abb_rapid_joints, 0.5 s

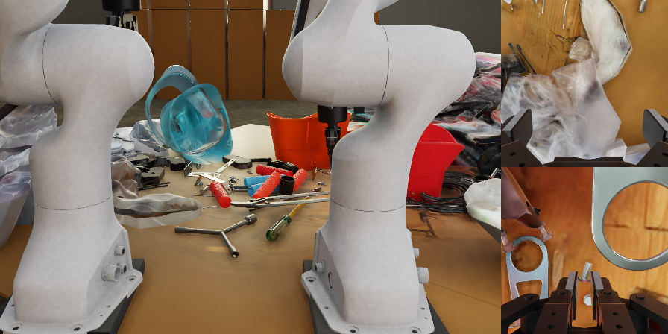R joints 0 21 -3 -130 -6 150 58, 529 -257 63, -2 -7 -100, -98 19 1, 11. L joints -1 -41 0 -153 0 113 45, 334 216 323, 2 1 -100, -100 2 -2, 85. Camera -678 -49 408, 96 1 -29, 1 -100 0
T_ROB_R: MoveAbsJ [0.4,21.0,-3.4,-130.5,-6.0,150.4,58.3], vmax, fine, tool0;
T_ROB_R: g_MoveTo 11.0;
T_ROB_L: MoveAbsJ [-0.6,-41.3,-0.1,-153.5,0.4,113.3,45.1], vmax, fine, tool0;
T_ROB_L: g_MoveTo 84.9;

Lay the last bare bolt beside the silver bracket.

T_ROB_R: MoveAbsJ [0.9,25.5,-4.3,-128.8,-7.5,153.0,58.7], vmax, fine, tool0;
T_ROB_R: g_MoveTo 0.5;
